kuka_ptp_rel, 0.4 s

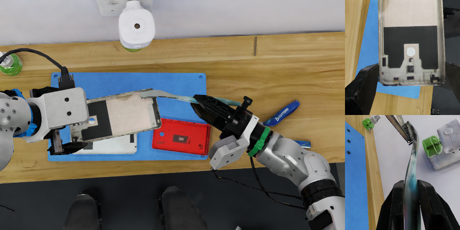R joints -24 -47 36 29 -25 -51 -10, 293 -80 162, 52 85 -9, 46 -19 87, 15. L joints -42 61 -26 -23 -13 52 -70, 251 123 183, 10 -53 -84, -98 -21 1, 71. Camera 144 9 864, 18 -6 -98, 1 -100 6

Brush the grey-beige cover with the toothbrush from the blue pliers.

R: PTP_REL {A1 12.09, A2 -5.50, A3 -2.73, A4 -13.27, A5 -2.89, A6 3.67, A7 -4.37}
R: GRIP(0.0)
L: GRIP(29.2)
